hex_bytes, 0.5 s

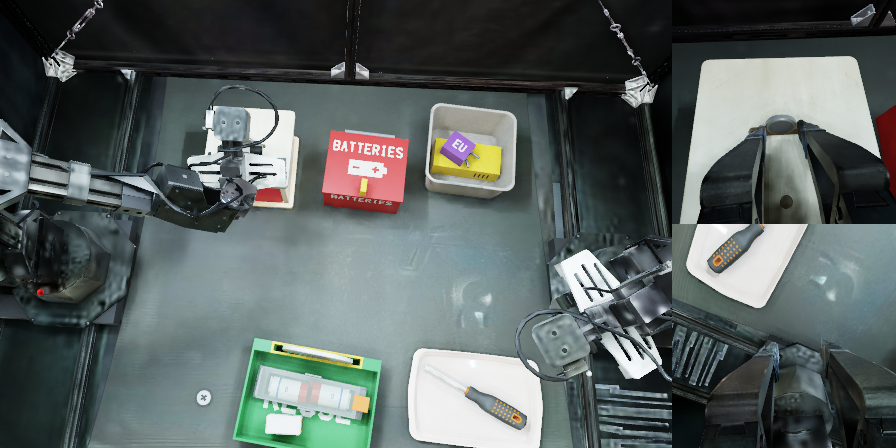R 318 699 81, -12 99 -6, -43 0 90, 31. L -144 805 397, 3 62 78, 100 -1 -4, 23. Camera 923, 1 95 30, 100 -1 0

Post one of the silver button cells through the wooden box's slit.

8008008008008008008DE8117FA80D80A8057FECC5
